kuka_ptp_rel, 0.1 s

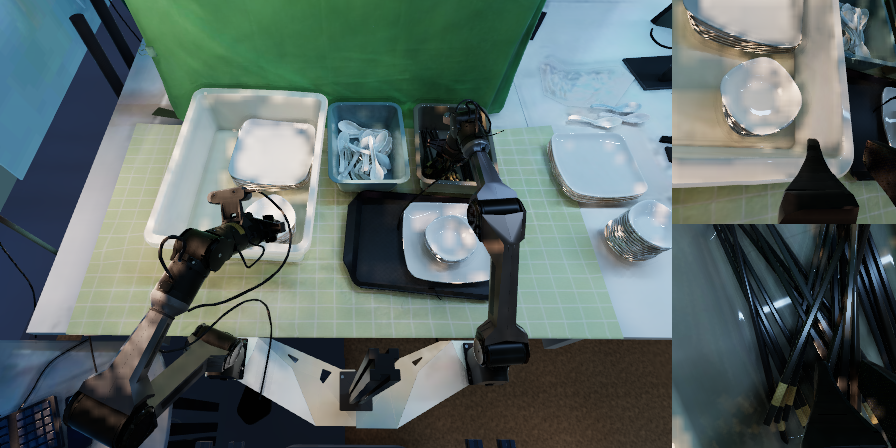R joints 5 139 -130 -6 70 27, 549 -277 60, 26 -11 -96, -35 -94 2, 27. L joints -21 51 -48 -5 50 -24, 231 197 228, 60 -30 -74, -4 -94 34, 39. Camera -136 46 925, 47 1 -88, 2 -100 0

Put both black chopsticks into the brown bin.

R: PTP_REL {A1 -0.01, A2 0.13, A3 -0.10, A4 0.01, A5 0.08, A6 -0.02}
R: GRIP(27.9)
L: GRIP(39.8)
